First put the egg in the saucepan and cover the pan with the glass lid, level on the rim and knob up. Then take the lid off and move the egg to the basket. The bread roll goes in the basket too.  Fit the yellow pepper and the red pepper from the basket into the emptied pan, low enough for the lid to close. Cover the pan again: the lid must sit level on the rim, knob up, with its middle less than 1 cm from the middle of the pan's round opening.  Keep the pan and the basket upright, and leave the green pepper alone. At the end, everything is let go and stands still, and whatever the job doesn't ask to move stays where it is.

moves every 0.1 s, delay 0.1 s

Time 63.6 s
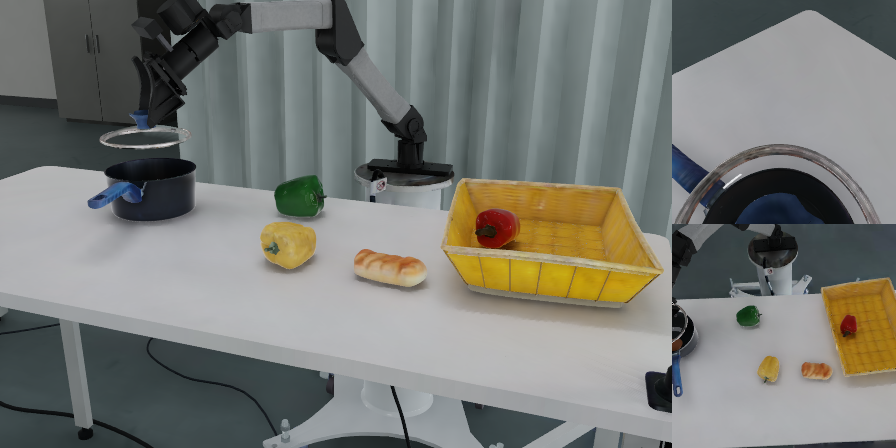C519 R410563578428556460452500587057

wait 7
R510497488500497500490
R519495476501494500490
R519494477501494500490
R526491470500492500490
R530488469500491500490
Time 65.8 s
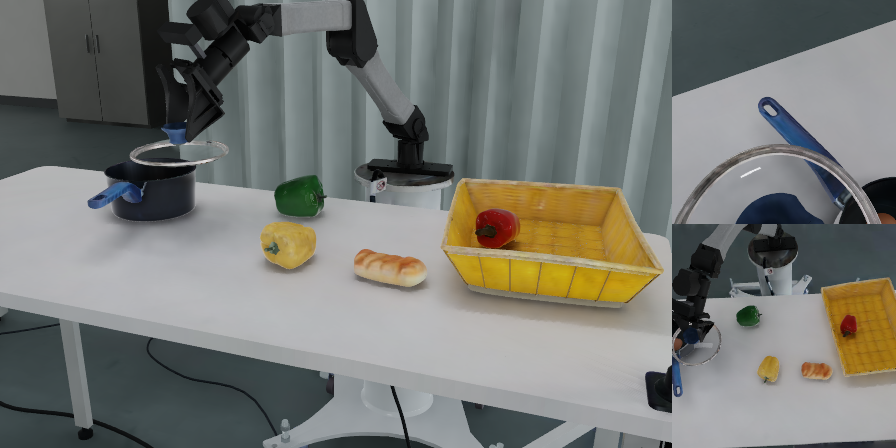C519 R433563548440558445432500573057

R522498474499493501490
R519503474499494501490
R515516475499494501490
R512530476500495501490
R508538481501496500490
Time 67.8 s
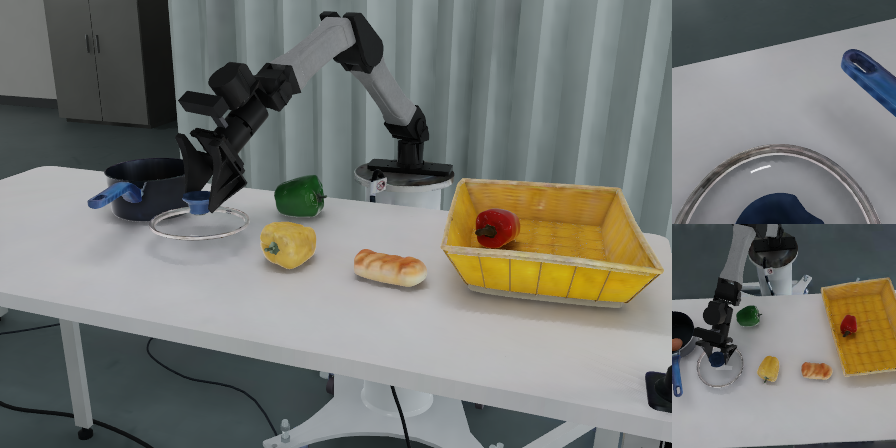C519 R442590533445555437425500566057

R504527500502499498490
R505526500503499498490
R505524501503498498490
R505521501503499498490
R505519500503499498490
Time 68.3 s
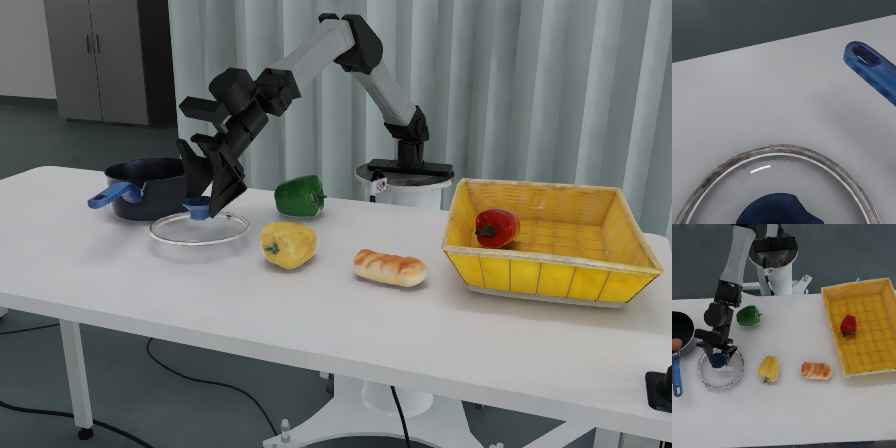C519 R442592533445555437425500566057

R505519500503499498490
R505518500503499498490
R505517501503499498490
R504513501
R502507501
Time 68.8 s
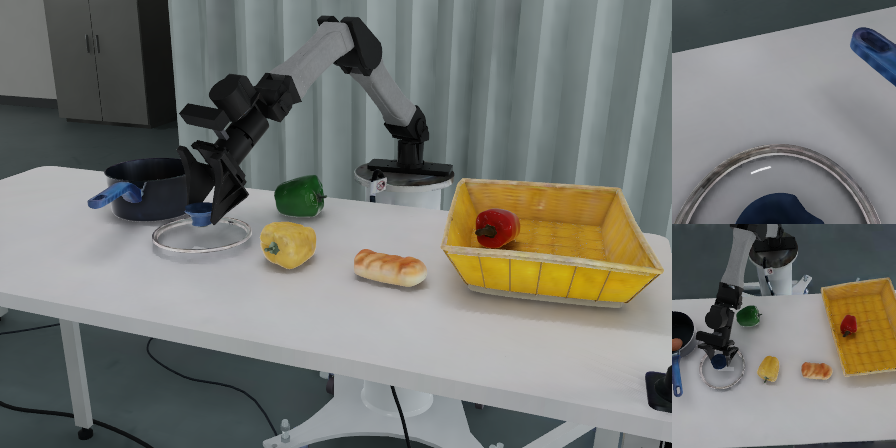C519 R443596533446556438424500565057

hold
R500498501
R500498501
R500498501
R500498501
R500498501
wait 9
R500499500500499500518
R500499500500499500518
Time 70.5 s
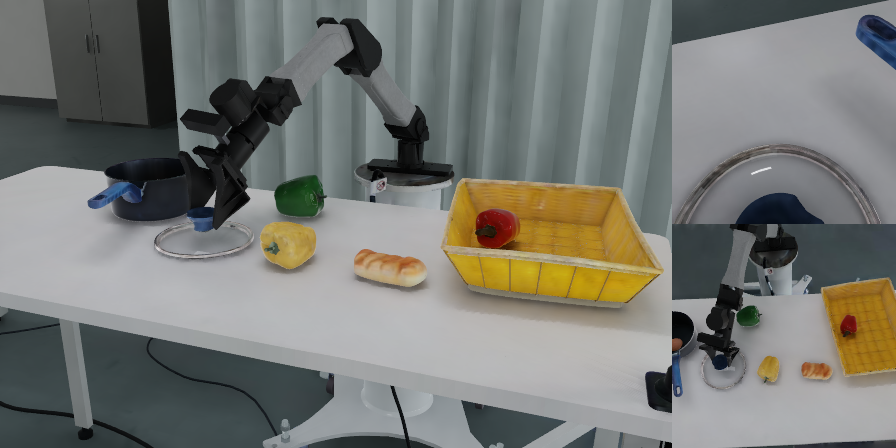C519 R444598533446557438424500565057

R500499500500499500517
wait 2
R502500501
R502500501
R505495504
R507489508
R510483512
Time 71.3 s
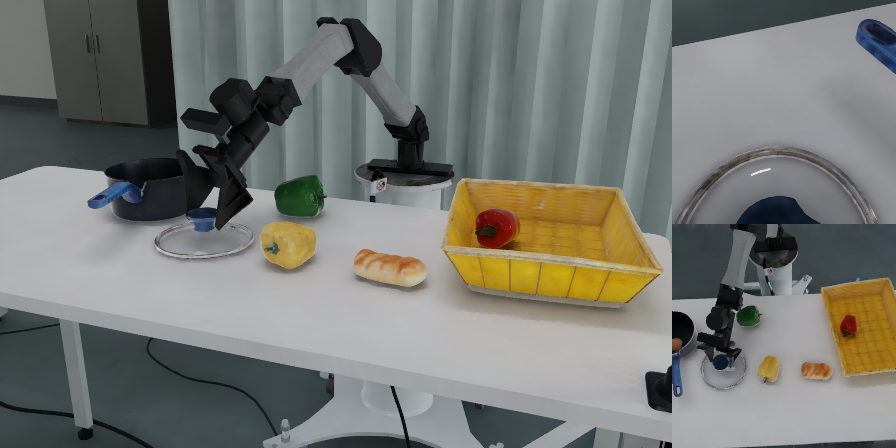C519 R444597533446557438424499565074

R511477514500500499500
R510473519500501498500
R510472524501502497500
R503470533502505494500
R495469541503507491500
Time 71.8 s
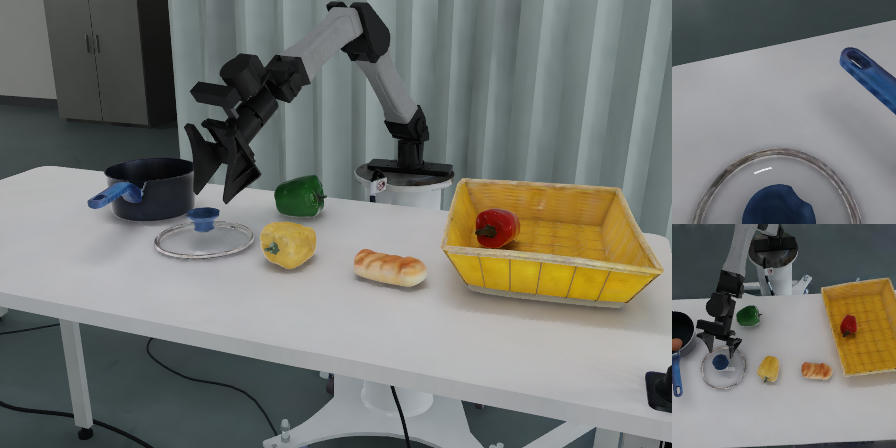C519 R447585538445554437424499565074

R485475544503509489481
R478479541503511488481
R482484529501509490493
R483488526501509489508
R483497526501509487500
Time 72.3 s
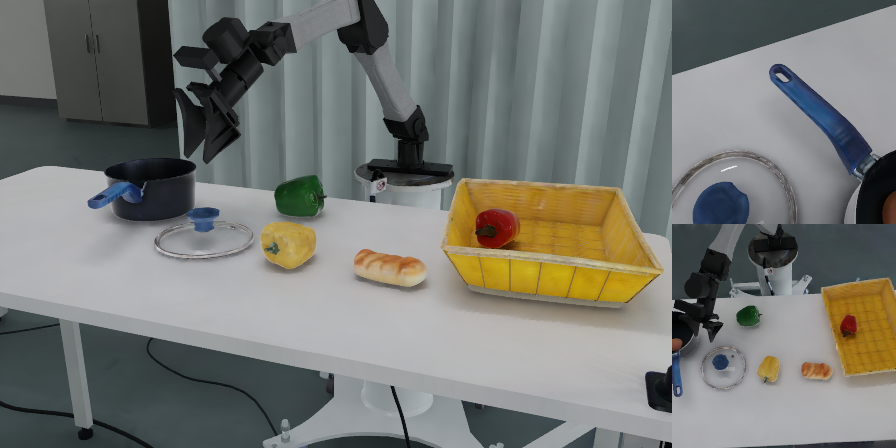C519 R438572552441558443432502573056

R488504520501508488500
R480516524502509487500
R478531527503510484500
R483535522503508484500
R481536526503510484500
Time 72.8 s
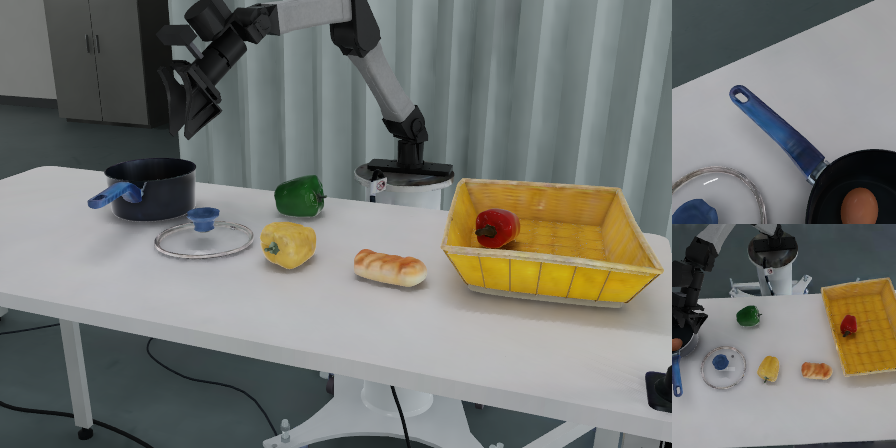C519 R429565560439559448439507579055

R480535527502510485500
R482530520501509487500
R483532522501509487500
R486532521501508487500
R489532519501508487500
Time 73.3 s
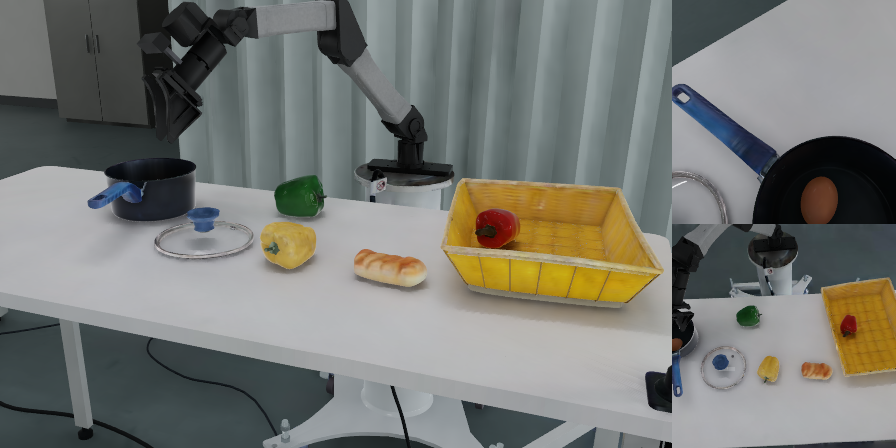C519 R420570570439565455449511585055

R491531517500507488500
R494529513500506489500
R496528510500505490500
R496527508500504491500
R497526507500504491500
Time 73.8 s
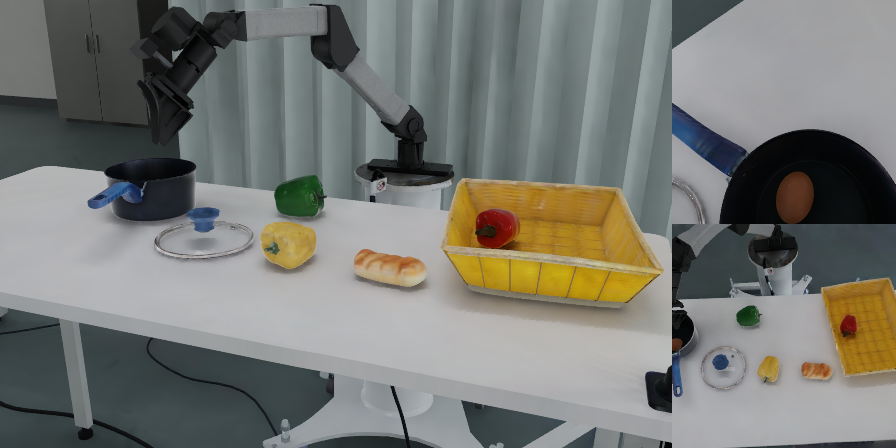C519 R416572575440568458454514588055

R496526508500505491500
R495526509500505491500
R496526510500505491500
R497526508500504491500
R499524506500504492500
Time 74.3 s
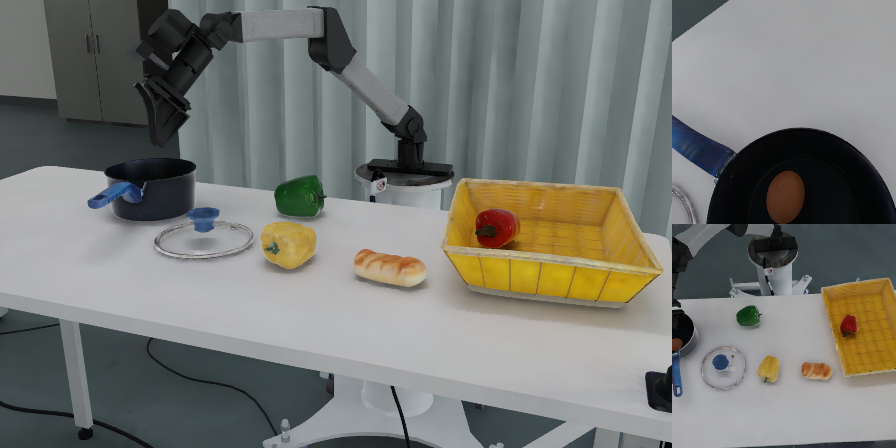C519 R415574578440569459457515589055

R500523503500503493500
R501523501500502493500
R501523501501502493500
R501523501501502493500
R501521502501502494500
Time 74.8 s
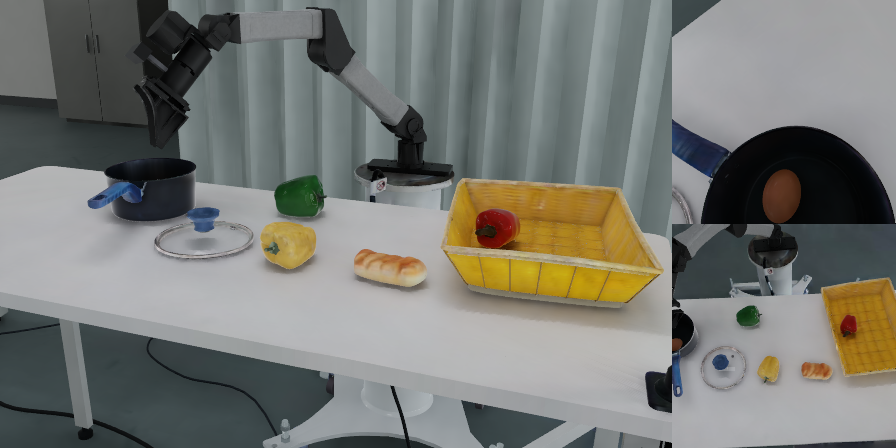C519 R414575579441570460458516589055

R501514502500502495500
R500505502
hold
R498497500
R499497499
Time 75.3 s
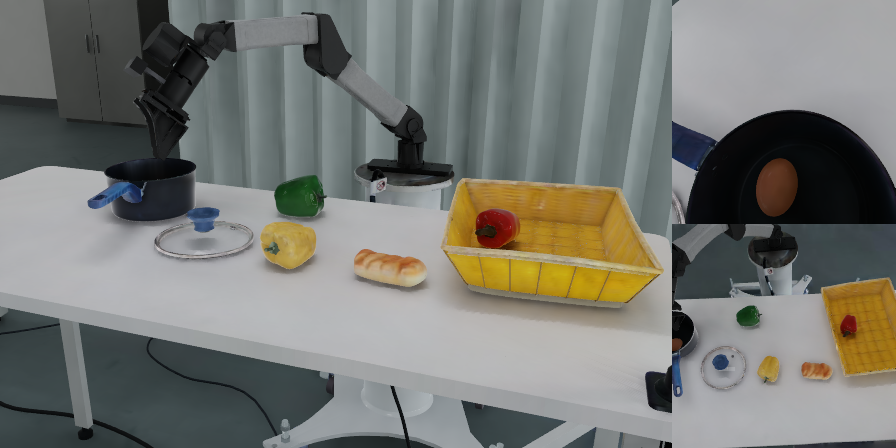C519 R415580579444574462461518590055

R499497499
R499498499
hold
hold
hold
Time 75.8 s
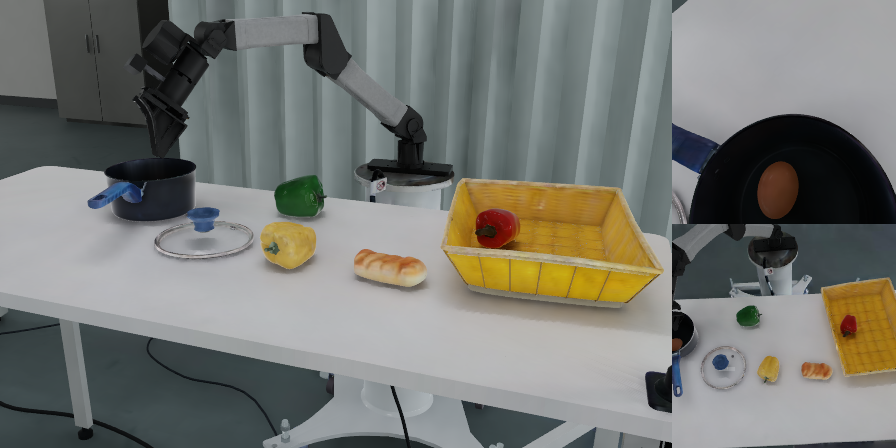C519 R415579579444573461461518590055

hold
R499511495500501499500
R497521490500503499500
R494531486499504499500
R490536485499505499500
R490536483499503501500
R490533484
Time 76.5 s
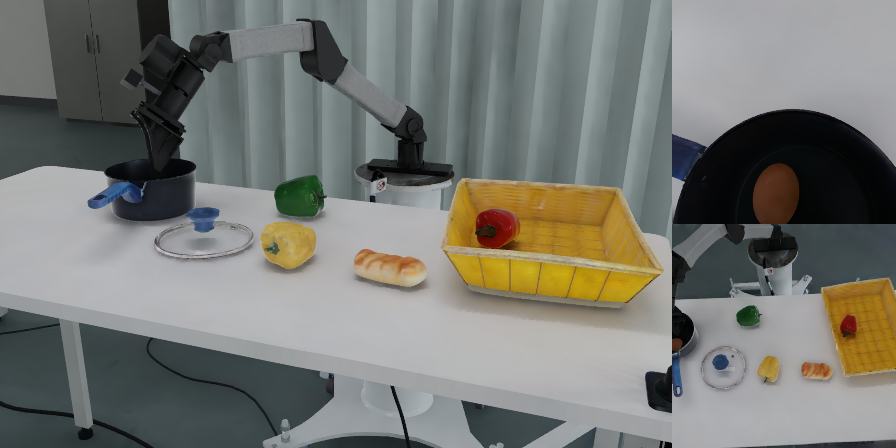C519 R413588577445575462464520591055

R491520487500501503500
R491515489500501504500
R490511490500501504500
R489508490500501505500
R490503491500501505500
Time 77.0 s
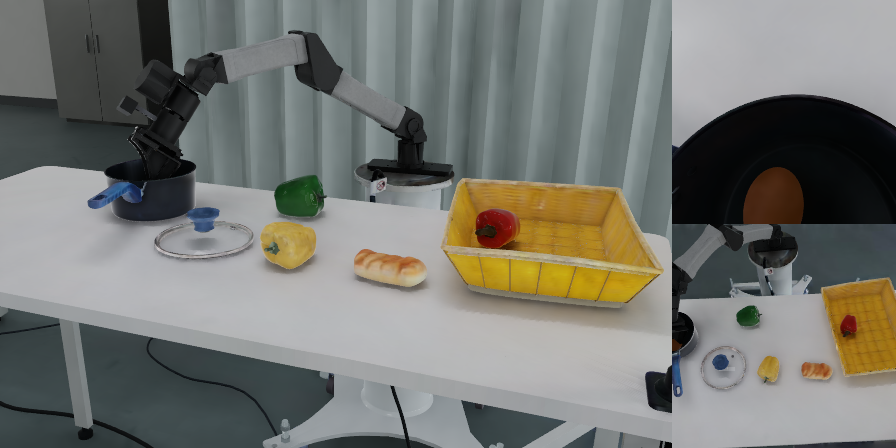C519 R412598575447576462465521591055

R492502491500501505500
R492502491500501505500
R492503491500501505500
R492503491500501505500
R493504492500501504500
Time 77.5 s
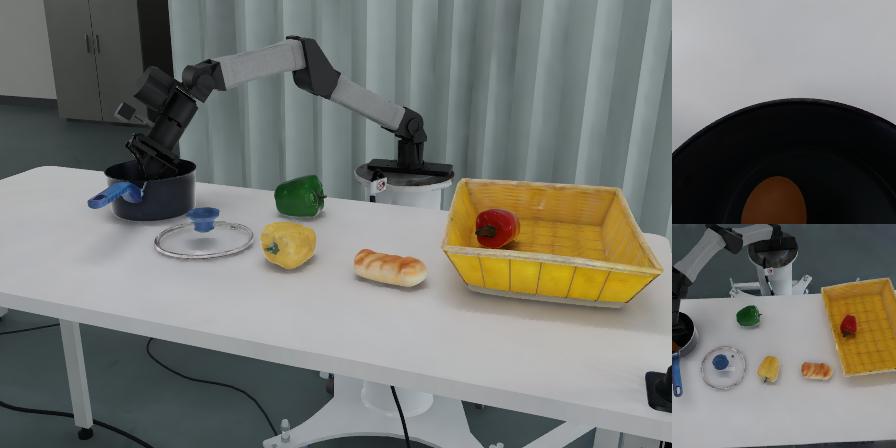C519 R411601573447576462464521591055

R492503492500501504500
R492501492500501505500
R494499493500502504500
R496498494500502504500
R496498495500501504500
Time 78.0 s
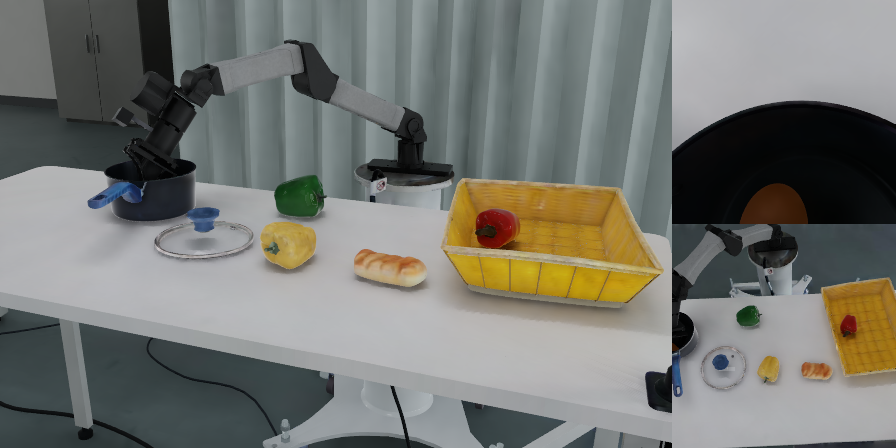C519 R410603573447575461464521591055

R496498495501501504500
R496499496501501503500
R498500497501501503500
R498500498
R498500500
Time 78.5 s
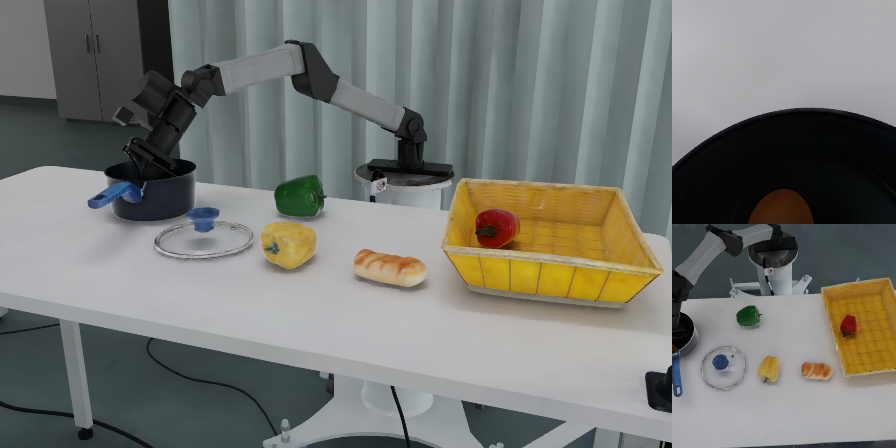C519 R409602571444574462464520591055

hold
R500500502
R501500502
R501500502
R501499501
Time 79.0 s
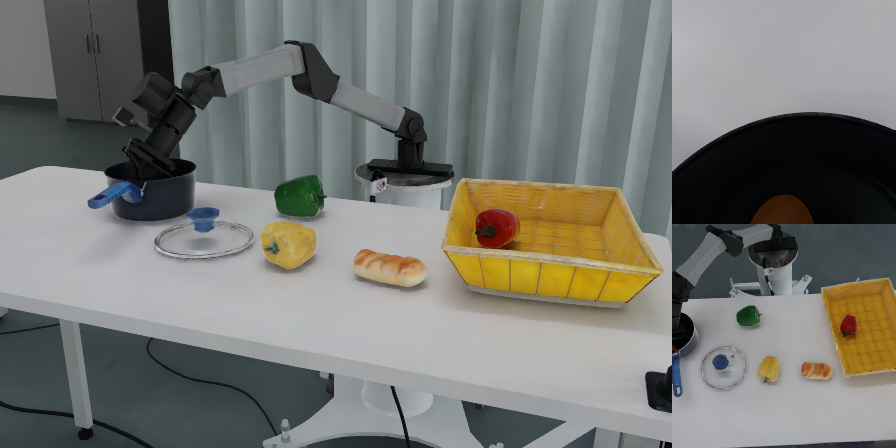C519 R409603571443573462464519591055

R501498501
R501498501
R501498501
R501498500
R501498500
R501498500
R501498500
R501498500
R501498500
R501498500
R501498500
R501498500500500499495
R501498500500500499495
R501498500500500500490
R500497500500500500490
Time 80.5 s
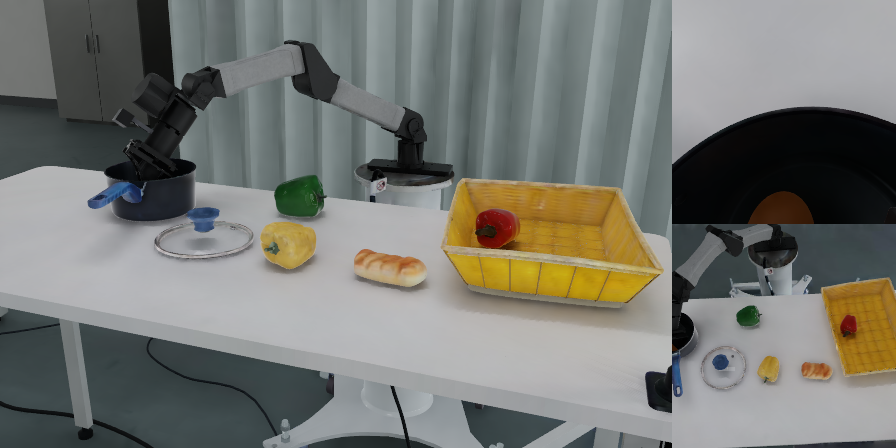C519 R409603571444574463465520591047

R500498500500500500490
R500498500500500500490
R500497500500500500495
R499498500500500500490
R499498500500500501495
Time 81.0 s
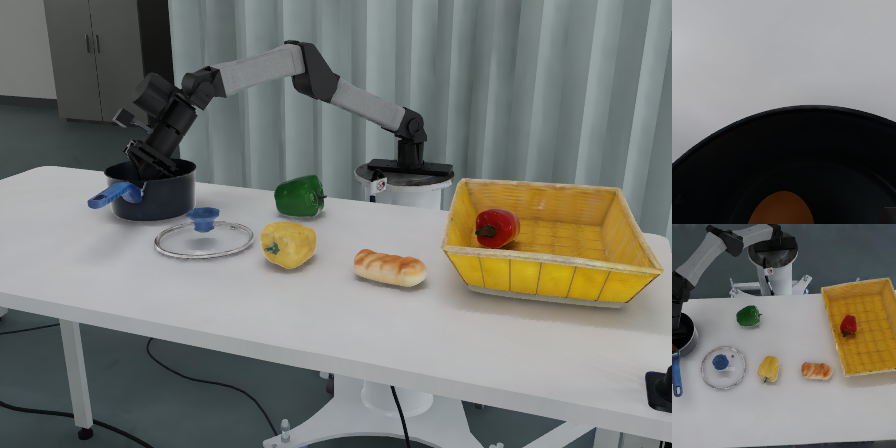C519 R410603571445575463465519592041

R498498498499500501495
R497493501499500502495
R496487505499501502505
R497476507
R498465508498502503500
R499455509498502503500
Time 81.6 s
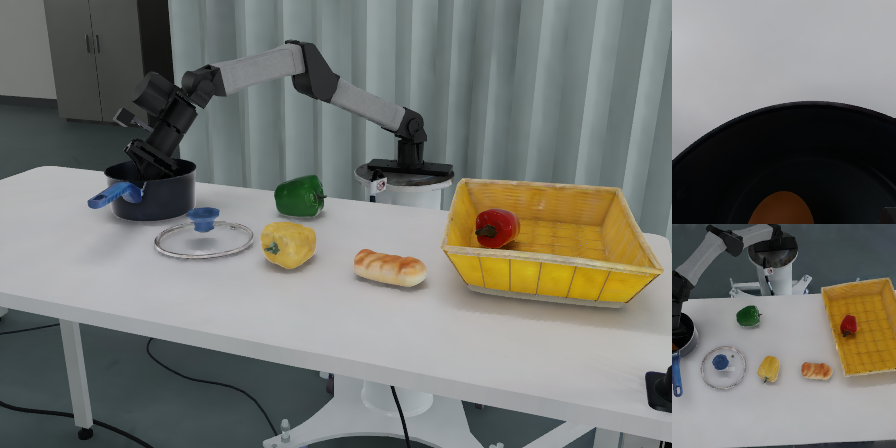C519 R410602572445575463465519592041

R499448509497503504500
R498456507497502504500
R498468506498502504500
R498480505499502503500
R498488505
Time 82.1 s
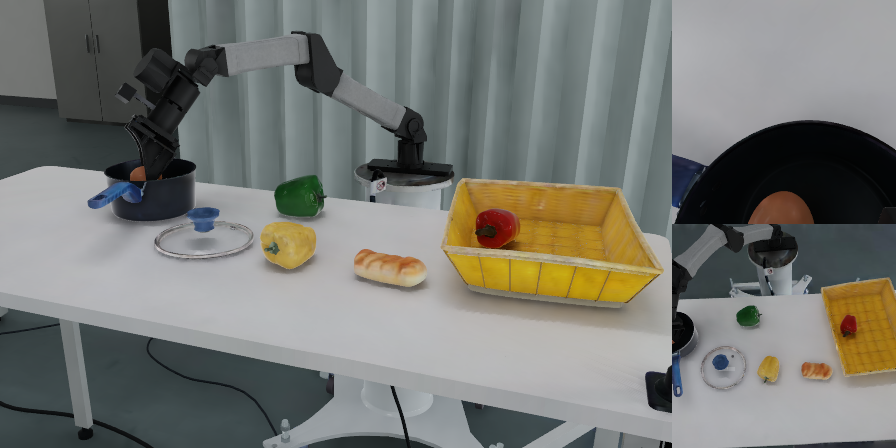C519 R411591573443573462465520592041

R498492505
R498492505
R498492505
R498493504
R499496504
R500502502
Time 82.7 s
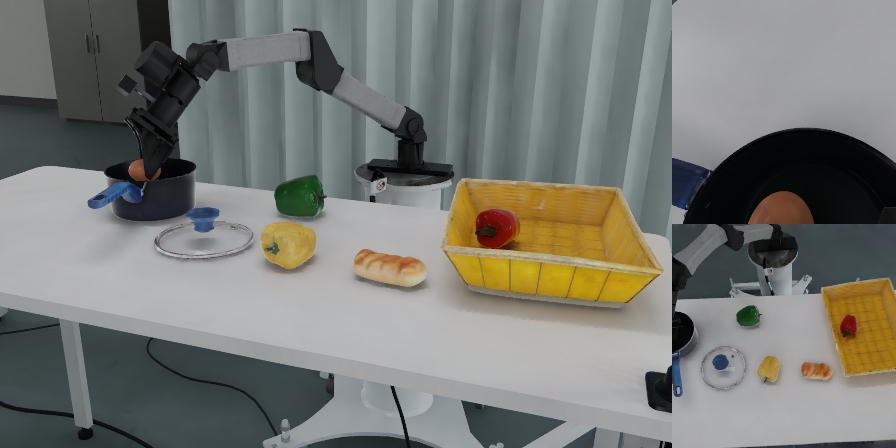C519 R410588573441572463466520592041

R501506501
R501506500
R500505499
R500502499
R499502498
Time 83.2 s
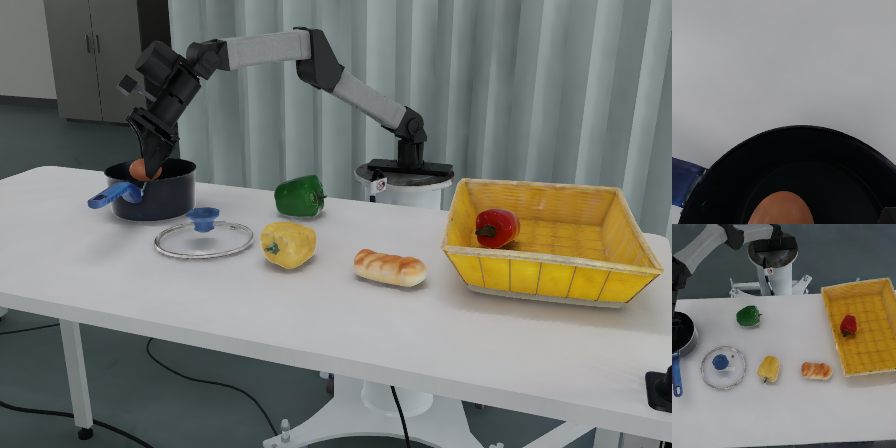C519 R410588574441572463467520592041

R499502498
R499501498
R499501498
R499501499
R499501499
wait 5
R506488494499499501500
R514475489498498502500
R523457485496497504500
R531438483495497505500
R536422479494496508500
R526436483495497507500
R529443488496498505500
R532453491498499502500
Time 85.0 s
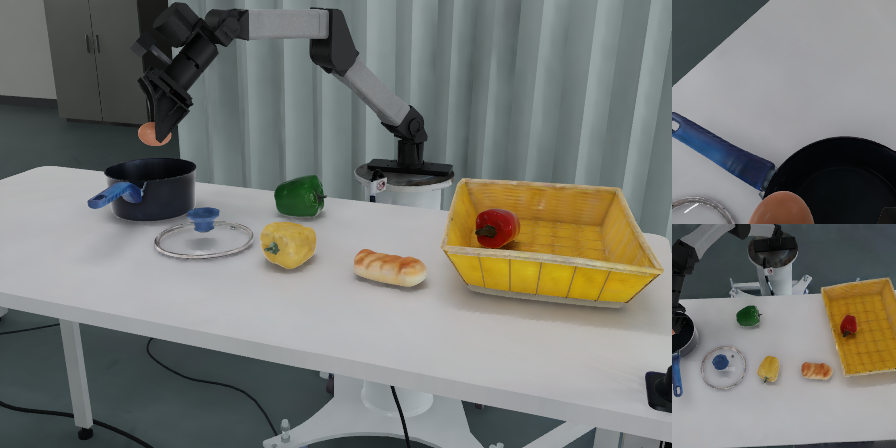C519 R419567567437564456461523589041

R538450490498498501500
R545440488497497502500
R551429483495496505500
R540442489495497504500
R543448489496497504500
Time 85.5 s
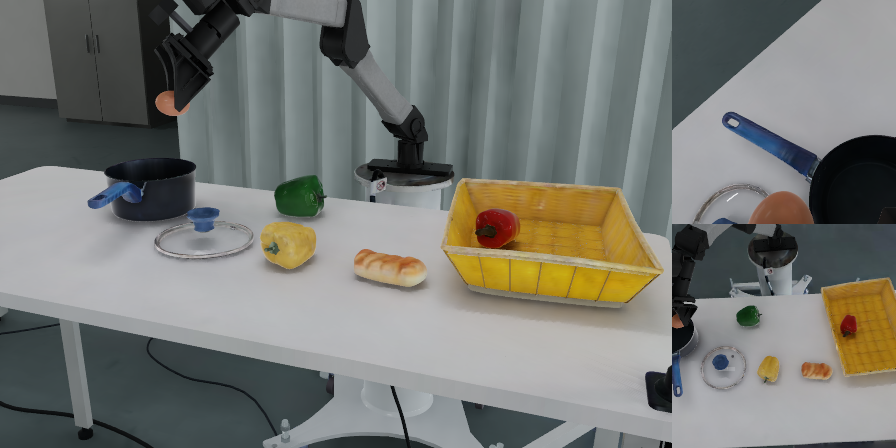C519 R431551560437561451456525586041

R546456488496496502500
R550467488498496500500
R553473486498495500500
R553478486498494500500
R536488493500497499500
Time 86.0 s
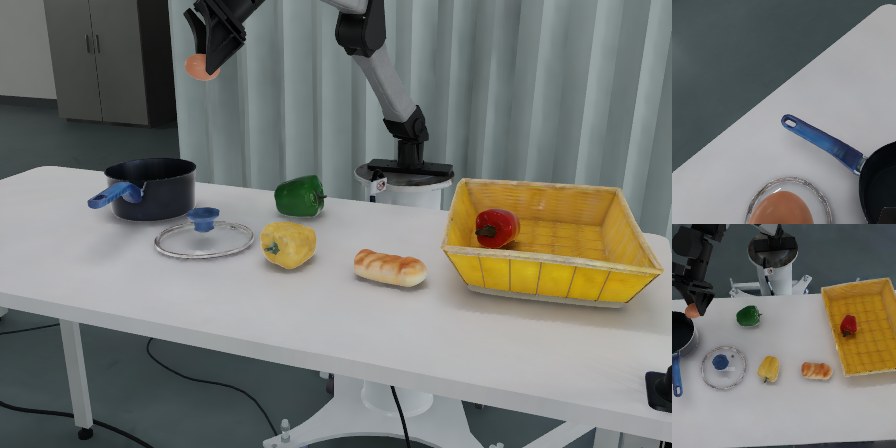C519 R447536553439555443449528582041

R531494492499497500500
R533500490500497499500
R533500491500497499500
R538496486498495501500
R541496484497494502500
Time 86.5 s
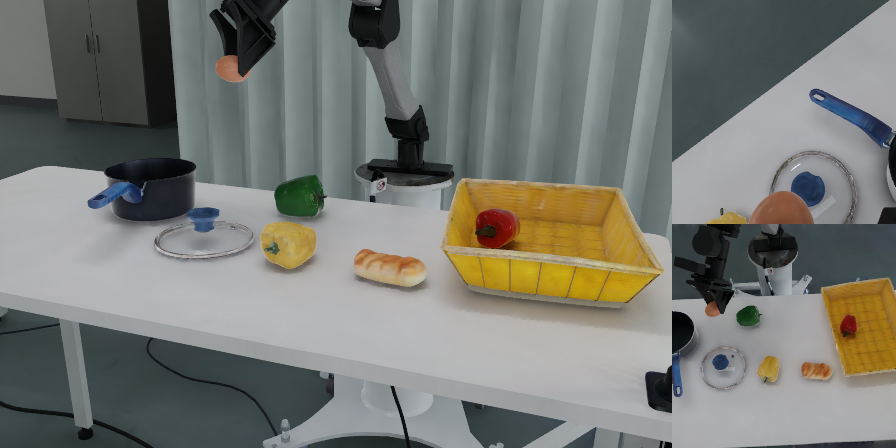C519 R460537548444558441445528579041

R534497489497495502500
R532499487496495502500
R532503486496495501500
R533506486497496501500
R538506483497494501500
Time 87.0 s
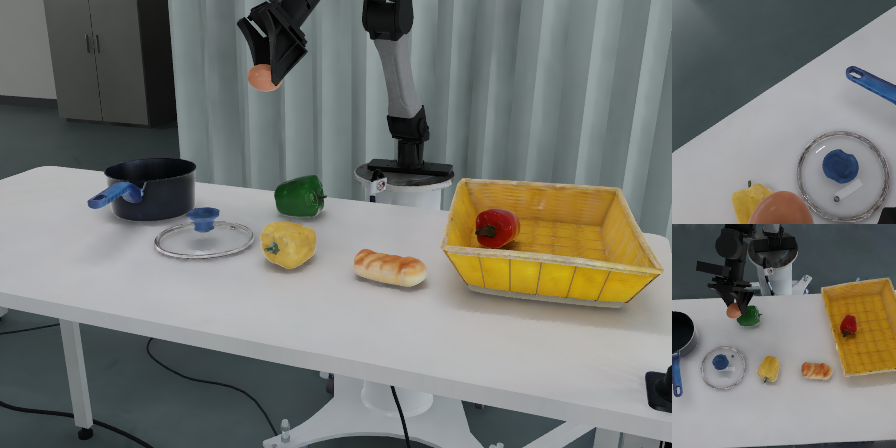C519 R474541543450558436439529574041

R540506482497494501500
R540505483497494501500
R528500489497496501500
R527501489497496501500
R530503488497496501500
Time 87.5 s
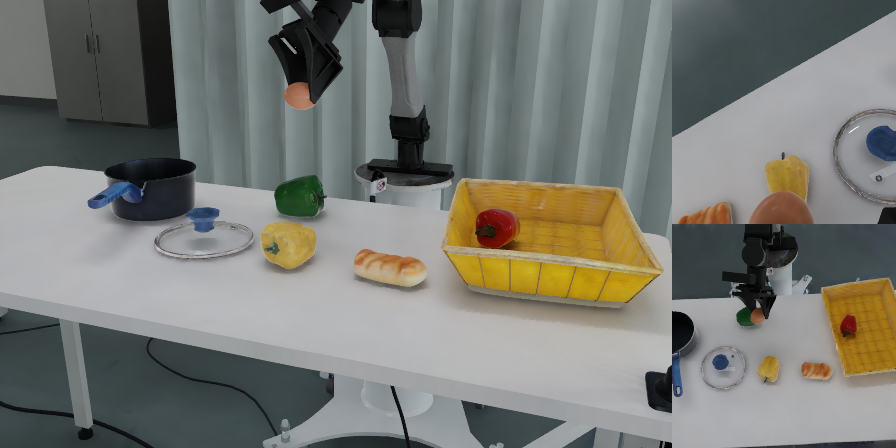C519 R489546535457559432433529568041

R536507486498495500500
R531505489498496500500
R532504488498495500500
R531506488498496500500
R536510486499495500500
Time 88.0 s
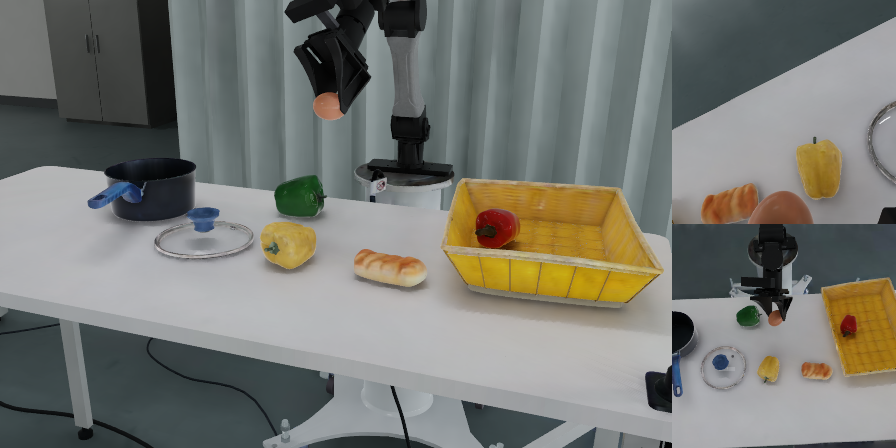C519 R501550530462559429428530563041

R529509489499496500500
R531511488499495499500
R531514486500496499500
R536519483501495499500
R528519487502496499500
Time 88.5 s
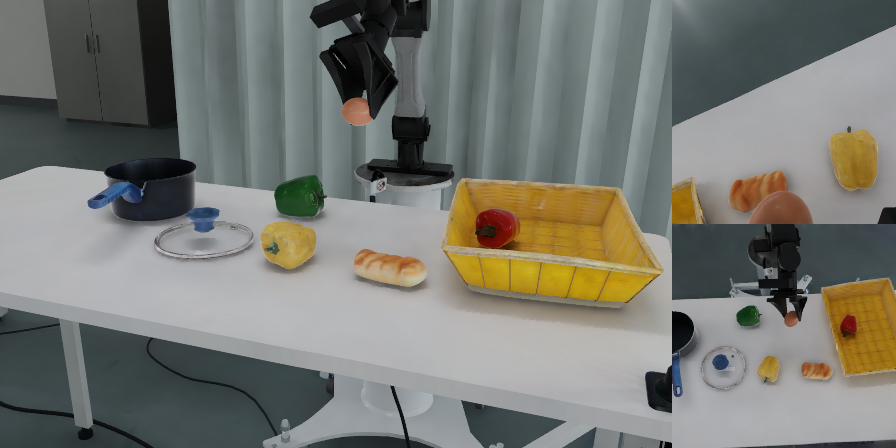C519 R513551525468558425424531557041

R531524484503495499500
R531526483503496499500
R535527479503495499500
R528520483502496499500
R530515481501496499500
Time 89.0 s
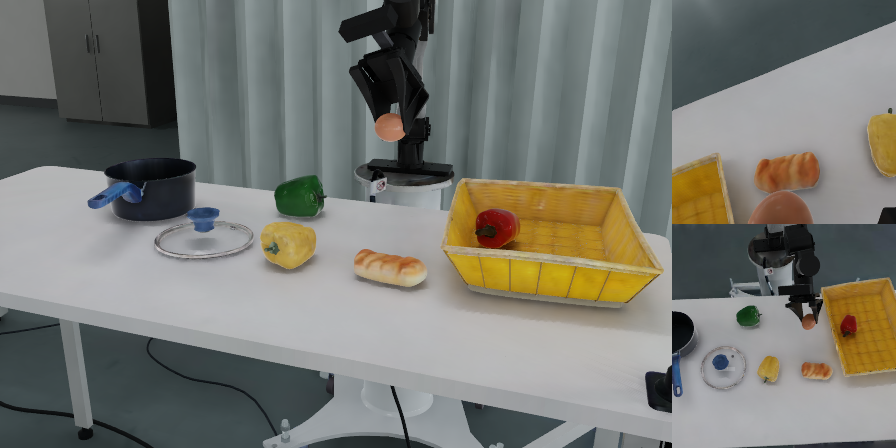C519 R526557519474561425420530552041

R531511479500496500500
R536511476500496500500
R529512482501497500500
R531517484502496499500
R531519484503497499500
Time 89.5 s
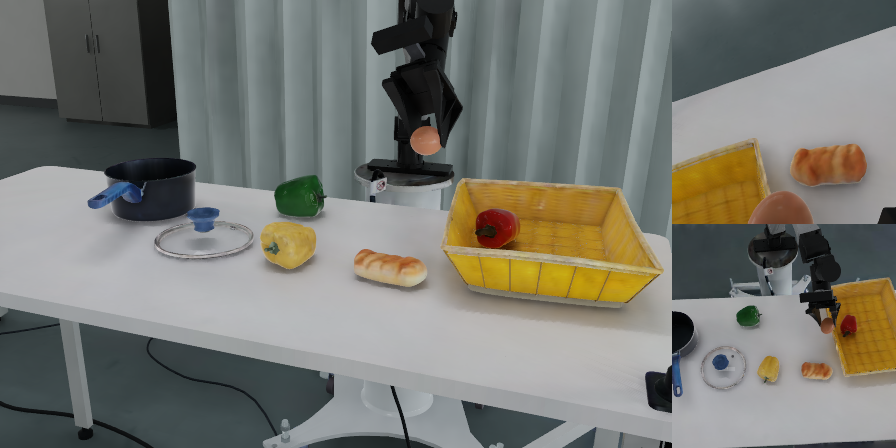C519 R539560512480561423417531546041

R535521480503496499500
R527519486504497500500
R530524489505497500500
R530527489506497500500
R530528486505498500500
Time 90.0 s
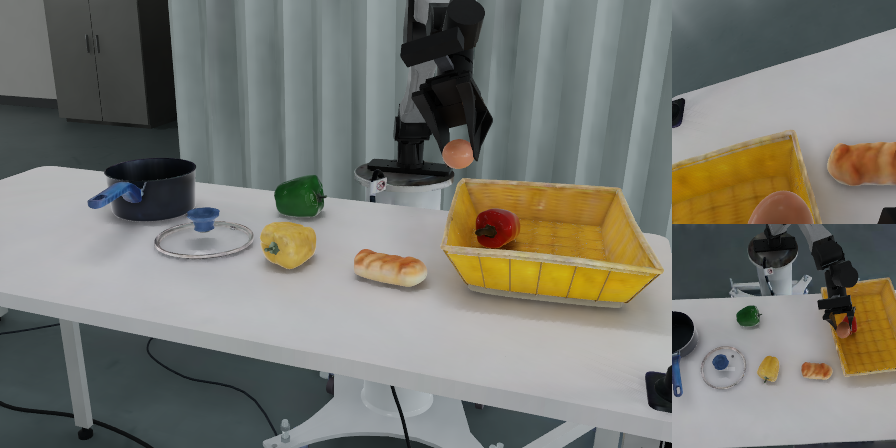C519 R550563504484560422415532542041

R533534485506497500500
R533539486507497500500
R527536488506498500500
R523541489506499500500
R521544489506499501500
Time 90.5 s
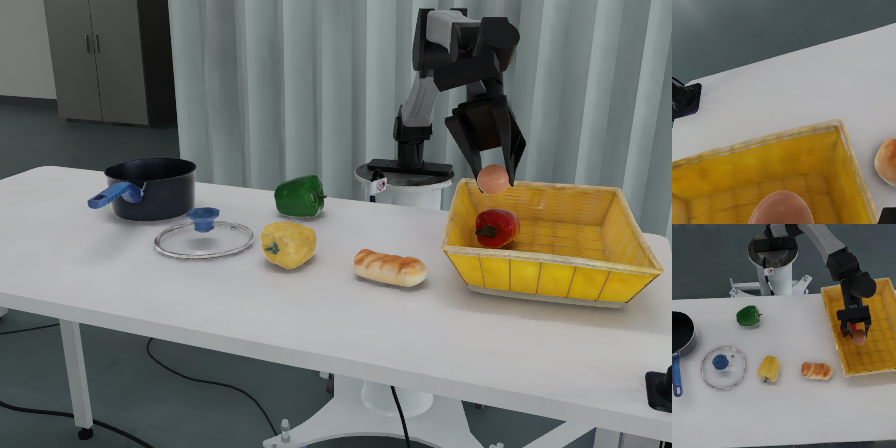C519 R562572496489562422414532538041

R519542488505499501500
R515546489505500501500
R511546492505500501500
R507542493504501501500
R505532494
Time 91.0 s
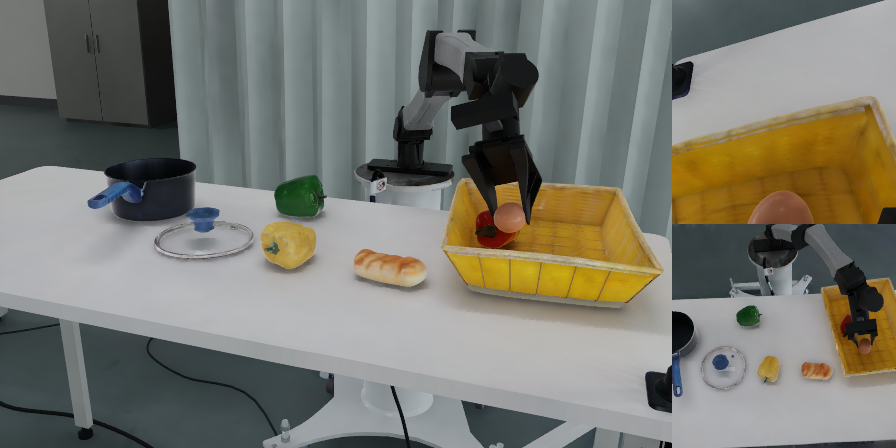C519 R567585492489565425413530539041

R504524492
R504519491
R503518490
R503519492
R502520493
